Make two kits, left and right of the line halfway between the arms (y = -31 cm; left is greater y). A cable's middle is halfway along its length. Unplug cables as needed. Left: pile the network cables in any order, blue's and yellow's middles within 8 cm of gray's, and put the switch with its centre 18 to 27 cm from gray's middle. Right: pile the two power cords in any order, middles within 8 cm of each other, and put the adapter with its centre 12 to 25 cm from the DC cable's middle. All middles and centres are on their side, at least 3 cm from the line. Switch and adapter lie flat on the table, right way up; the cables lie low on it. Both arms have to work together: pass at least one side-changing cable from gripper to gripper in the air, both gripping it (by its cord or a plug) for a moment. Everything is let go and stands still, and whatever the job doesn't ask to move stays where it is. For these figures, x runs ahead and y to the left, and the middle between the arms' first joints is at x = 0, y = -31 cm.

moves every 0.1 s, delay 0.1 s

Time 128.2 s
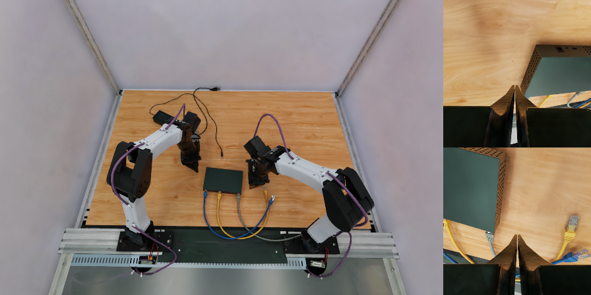C559 R532730345476596515597523506000 L477729361522598498597478508000

R494489510503500504500 L501495487497504497500
R495492507503499503500 L501495487497504497500
R497495503 L501495488498503497500
R498497502 L501495488498503497500
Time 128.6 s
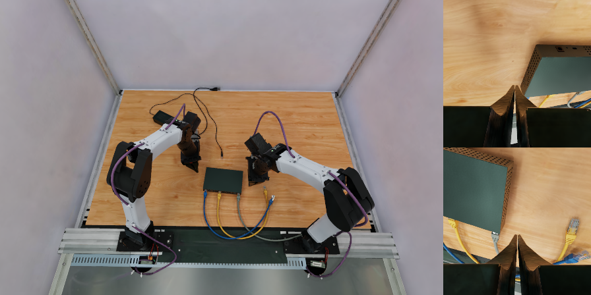C559 R531728347473595516596526507000 L477729361522598498597478508000

R498497502 L501496489498503497500
R498497502 L501497490498503497500
R498497502 L501498490498503498500
R498497502 L501498490498502498500
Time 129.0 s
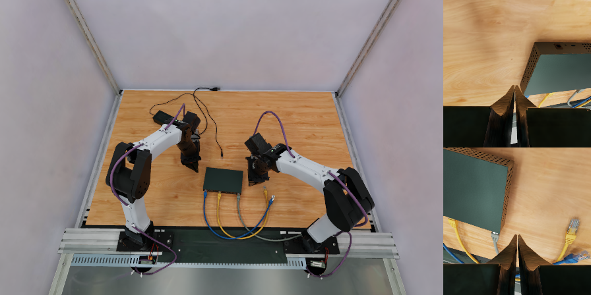C559 R531728347473595516596526507000 L478728361523597498597477507000

R498497502 L501498490498502498500
R498497502 L501498490497502498500
R498497502 L501497490498502498500
R498497502 L501497490498502498500
R498497502 L501497491498502498500
R498498502 L501497491498502498500
R499499501 L501497491498502498500
L501497491498502498500
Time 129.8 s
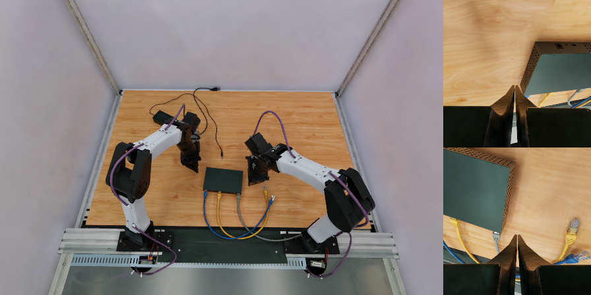C559 R531727347473595517596527507000 L478728360523597498597477507000

L501497491498502498500
R500509501 L503507491498502498500
R500519501 L504517492498502498500
R496524501 L509521493
R494529498 L515521497
R491527496496500497500 L520517499
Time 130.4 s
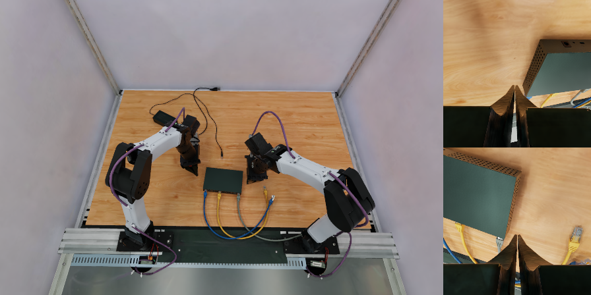C559 R529728349470593520595529509000 L478731358524597496597476507000

R488524495496501497500 L523515497
R486519495496501497500 L522514495497499500500
R484514498497502498500 L522511496497498500500
R488510500498503498500 L517509498497498500500
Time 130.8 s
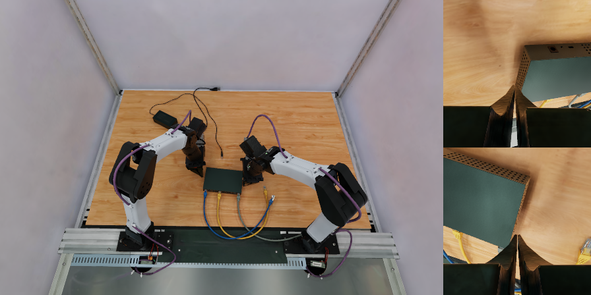C559 R526732348470594517595528511000 L483733358525597497597475504000

R492507501499503499500 L512507500498497500500
R479507503500503500500 L497506502498497499500
R466507505500503501500 L483506504498497499500
R451507507501503503500 L469506505498498499500
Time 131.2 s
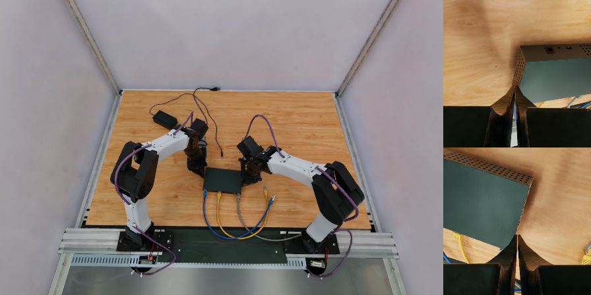C559 R524732348472595517596526510000 L483734357524597497597476505000

R444509508501503504500 L459505504
R464510504499504502500 L468502502
R469511505499505500500 L469499502
R468510507500505500500 L468498503501503499500
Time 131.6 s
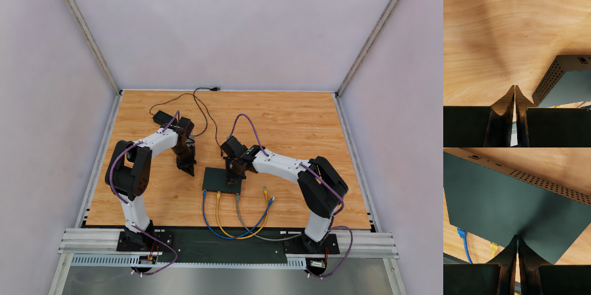C559 R509732350466592519594532513000 L472736360524597497597476510000

R473510506500504499500 L474499500499503499500
R469510508500503499500 L468499503
R469511512500504499500 L466499505498503500500
R475512512500504498500 L474499503498503500500
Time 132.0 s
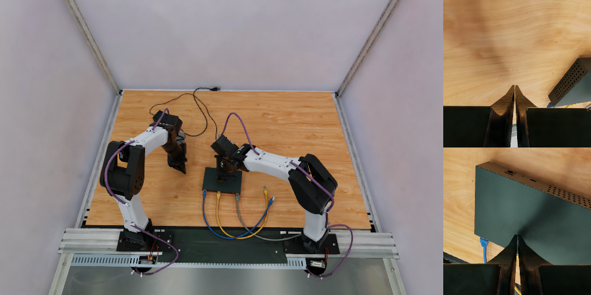C559 R498731353463591520593534514000 L463736363525597498597476509000

R474514512499504498500 L471499509498502499500
R474513514499503497500 L470499515499503499500
R479512513499504497500 L477500513498503499500
R478514514499503497500 L473503515497503500500
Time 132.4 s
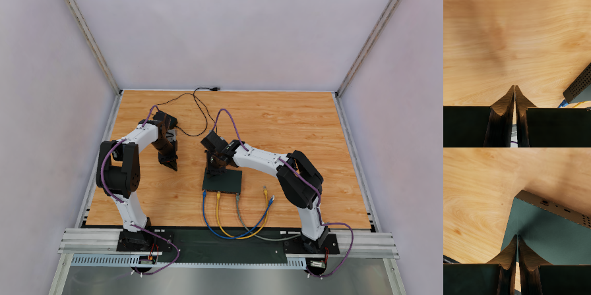C559 R488731359460589522592537514000 L453734366525597500596475509000

R480516513498503496500 L472504515496503500500
R483516511498503496500 L478504512496503500500
R480516514498503496500 L474504516496502500500
R481518515498503495500 L473504517496502499500
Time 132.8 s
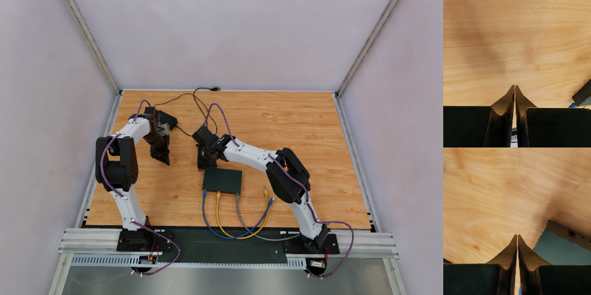C559 R479731365458588524591539515000 L445734372525597501596475509000

R484516513498503495500 L479504514496503499500
R485518512498503495500 L477505513496502499500
R491520508496503494500 L481505509495502499500
R488518510497503495500 L481504511495502499500
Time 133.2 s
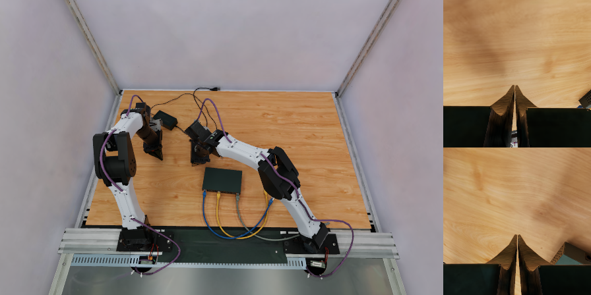C559 R471730371457586525590541515000 L437734379525597501596475509000

R492519507497503495500 L485505509495502499500
R496521504496503494500 L487505505495502499500
R498520502496502494500 L490505502495502499500
R498519503497502494500 L491505502495502499500
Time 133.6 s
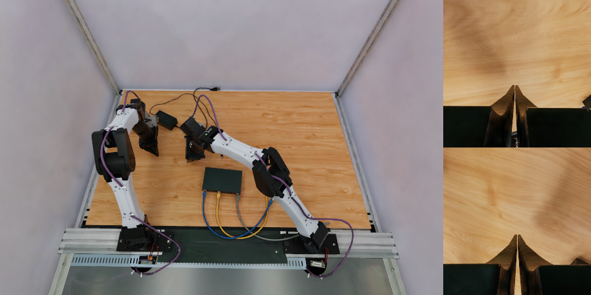C559 R466730375456586526590541516000 L432734383525597501596475509000

R500520501496502494500 L492505502495501499500
R501520500496503494500 L492506502495501500500
R500521500496503494500 L493506501495501500500
R501521500496503494500 L493506501496501500500
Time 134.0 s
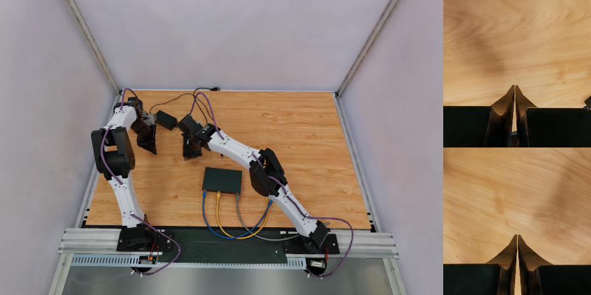C559 R464730377456586526590542516000 L429734385525597500596475508000

R501521500497502495500 L493506500496501500500
R504521497496502494500 L495506499496500500500
R506520496496502494500 L496506498496500500500
R506519496497503495500 L498507497495501500500
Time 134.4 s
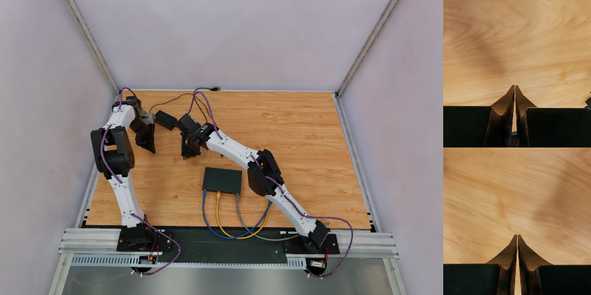C559 R462730378456586526590541516000 L428734386525597500596475508000

R506520496497503495500 L498507497495501500500
R506520496497503495500 L498507497496501500500
R506520496497502495500 L499507497496500500500
R506520496497502495500 L499506497496500500500
